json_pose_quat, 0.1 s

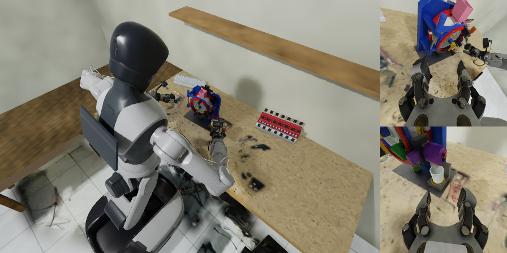R 500 -168 91, 77 55 -31, 58 -81 0, 68. L 415 180 227, 73 -61 -31, -45 -77 45, 64. Camera -269 -590 1164, 47 43 -77, 67 -74 0
{"right": {"position": [0.500, -0.168, 0.091], "rotation": [0.180, -0.771, -0.247, -0.559], "gripper": 0.068}, "left": {"position": [0.415, 0.180, 0.227], "rotation": [0.327, 0.807, -0.081, 0.486], "gripper": 0.064}}

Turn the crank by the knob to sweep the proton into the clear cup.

{"right": {"position": [0.496, -0.191, 0.091], "rotation": [0.177, -0.773, -0.246, -0.557], "gripper": 0.070}, "left": {"position": [0.401, 0.150, 0.207], "rotation": [0.326, 0.794, -0.005, 0.514], "gripper": 0.052}}
